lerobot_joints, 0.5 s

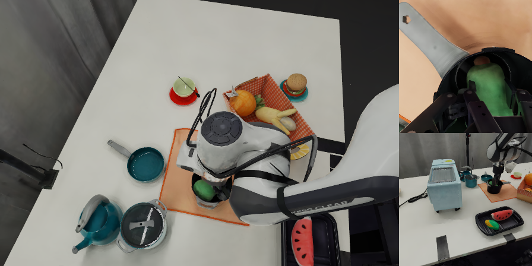R joints -2 45 -5 -95 5 140 -43, 676 -72 53, 0 0 -100, -55 83 0, 38. Camera 703 135 775, 3 -46 -89, -100 -6 0
{"j1.pos": -2.0, "j2.pos": 45.0, "j3.pos": -4.5, "j4.pos": -94.6, "j5.pos": 5.2, "j6.pos": 140.1, "j7.pos": -42.7, "grip.pos": 43}

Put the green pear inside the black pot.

{"j1.pos": -1.9, "j2.pos": 44.9, "j3.pos": -4.6, "j4.pos": -94.5, "j5.pos": 5.6, "j6.pos": 139.9, "j7.pos": -43.2, "grip.pos": 0}
